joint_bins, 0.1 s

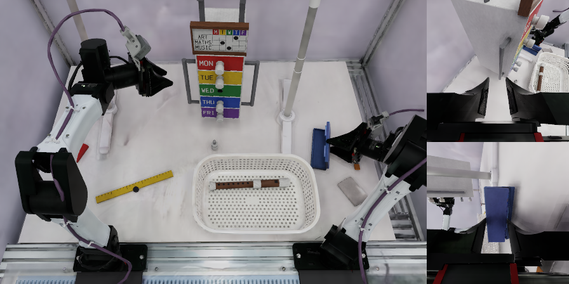R joints -38 120 61 -25 -73 -5, 341 -370 49, 62 73 -29, -4 -34 -94, 50. L joints -3 93 77 -5 58 18, 433 145 282, 46 -87 -20, -89 -47 0, 38. Camera -175 0 944, 51 2 -86, 0 -100 -2

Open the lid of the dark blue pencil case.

128 126 129 123 128 127 21 128 128 128 128 128 128 109
